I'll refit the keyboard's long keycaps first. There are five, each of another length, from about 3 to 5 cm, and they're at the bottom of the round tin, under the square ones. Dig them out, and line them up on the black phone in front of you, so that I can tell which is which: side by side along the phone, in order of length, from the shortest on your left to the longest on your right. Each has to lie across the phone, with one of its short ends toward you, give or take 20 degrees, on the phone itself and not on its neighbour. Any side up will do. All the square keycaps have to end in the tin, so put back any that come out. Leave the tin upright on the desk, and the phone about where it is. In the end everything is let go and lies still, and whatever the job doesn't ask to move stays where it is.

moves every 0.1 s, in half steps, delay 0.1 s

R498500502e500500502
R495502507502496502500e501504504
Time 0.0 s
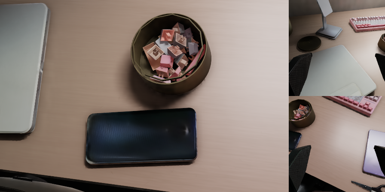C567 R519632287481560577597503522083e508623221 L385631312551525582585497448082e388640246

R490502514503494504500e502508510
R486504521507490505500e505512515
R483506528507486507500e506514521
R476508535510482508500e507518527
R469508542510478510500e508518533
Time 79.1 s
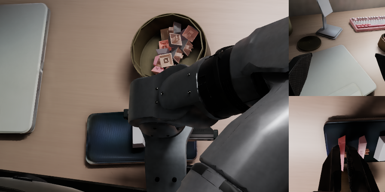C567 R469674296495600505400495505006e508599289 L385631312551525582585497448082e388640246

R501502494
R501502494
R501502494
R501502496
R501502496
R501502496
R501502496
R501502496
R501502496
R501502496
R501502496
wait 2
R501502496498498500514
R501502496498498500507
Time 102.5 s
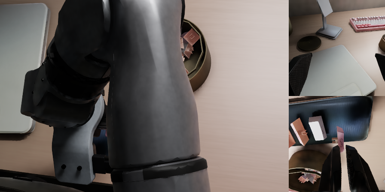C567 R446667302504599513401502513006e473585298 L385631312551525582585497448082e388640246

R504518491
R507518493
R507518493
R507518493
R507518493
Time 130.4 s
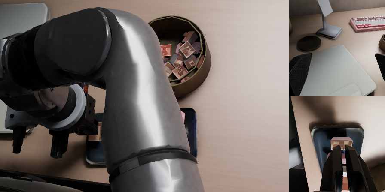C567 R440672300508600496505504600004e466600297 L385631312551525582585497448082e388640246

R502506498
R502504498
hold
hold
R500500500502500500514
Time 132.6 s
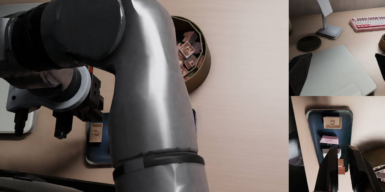C567 R444665304508600495505504600011e470594299 L385631312551525582585497448082e388640246

R521488525
R521488525
R516492519
R516492521502500502529
R518490523502500502529
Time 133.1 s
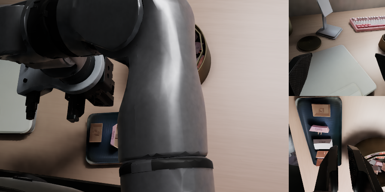C567 R449662308506600495505505600023e475591299 L385631312551525582585497448082e388640246

R523486526505500503517
R523488526
R523488526
R516490521
R516490523
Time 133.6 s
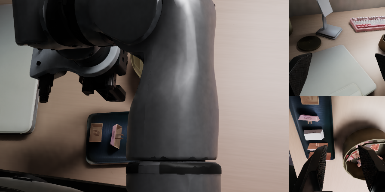C567 R454660313505600496505504600039e480588299 L385631312551525582585497448082e388640246

R519492525502498502500
R523490528
R524490530505498503500
R524488530
R519490525
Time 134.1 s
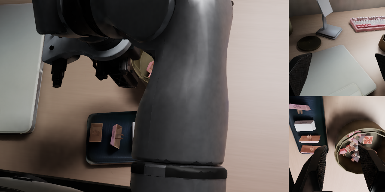C567 R459659317503600496505504600039e483587298 L385631312551525582585497448082e388640246

R517490525
R519490525504500501500
R521488527
R519488525
R516488523
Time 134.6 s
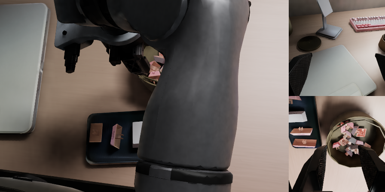C567 R462658320502600496504504600039e485586298 L385631312551525582585497448082e388640246

R514488524
R514488522504500501500
R514488522
R511490516
R512486520
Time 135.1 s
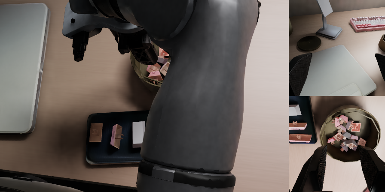C567 R465656323501600496504504600039e487585297 L385631312551525582585497448082e388640246

R517480525506500501500
R522476531506500501500
R521478529
R514484522
R509488515
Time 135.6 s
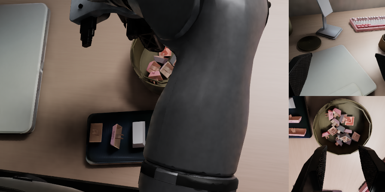C567 R468654326500600497504503600039e488584297 L385631312551525582585497448082e388640246

R506492511
R504492509
R504492509
R504494509
R503496508
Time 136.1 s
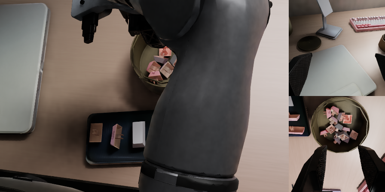C567 R468653327500600498504502600039e489584297 L385631312551525582585497448082e388640246

R501496504
hold
hold
hold
hold
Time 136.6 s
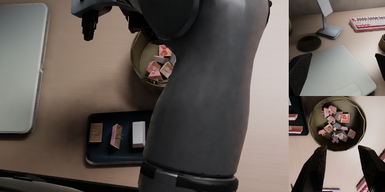C567 R468652327500600499504501600039e489583296 L385631312551525582585497448082e388640246

hold
hold
hold
hold
hold
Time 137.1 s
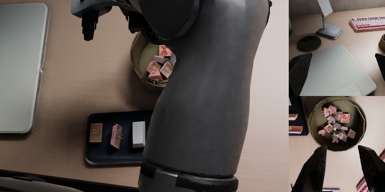C567 R468652327500600499504501600039e489583296 L385631312551525582585497448082e388640246

hold
hold
hold
hold
hold
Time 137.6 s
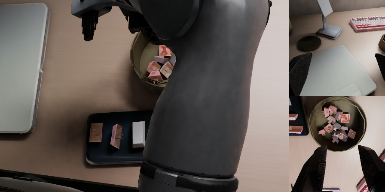C567 R468652327500600499504501600039e489583296 L385631312551525582585497448082e388640246

done
